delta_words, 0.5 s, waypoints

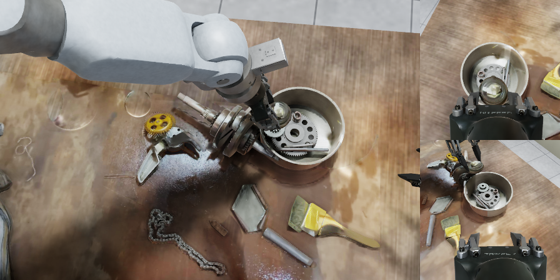R 362 839 271, -44 82 37, 64 0 77, 60. L 128 891 389, 42 90 6, 17 -1 -99, 54. Camera 1032, 0 94 35, 100 0 0

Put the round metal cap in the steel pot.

R right 0 open 1 L right 64 down 86 away 5 tipaway 0 close 41
